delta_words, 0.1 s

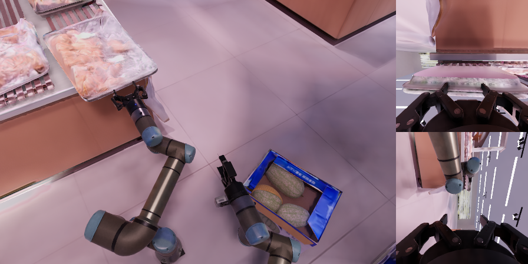R 79 935 521, -37 0 93, 0 -100 0, 87. L -341 854 858, -51 -8 86, -86 1 -51, 87. Camera 1600, -1 82 58, 100 1 0

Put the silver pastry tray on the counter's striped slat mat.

L left 6 away 9 ccw 1 open 1
